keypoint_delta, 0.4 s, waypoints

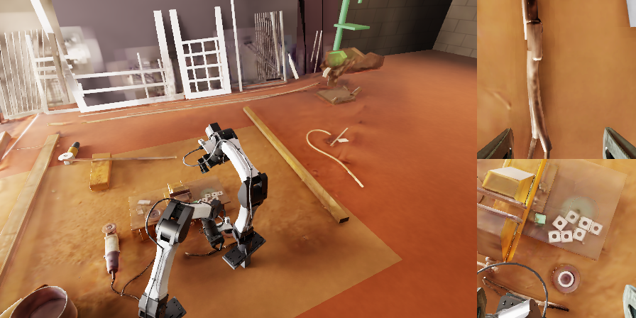R -129 707 941, -34 87 35, 72 0 69, 98. L -106 1050 764, 19 98 -4, 45 -12 -88, 62. Camera 1126, 0 58 82, 100 0 0

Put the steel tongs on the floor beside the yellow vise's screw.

R500500500 L493425510514504514505491538
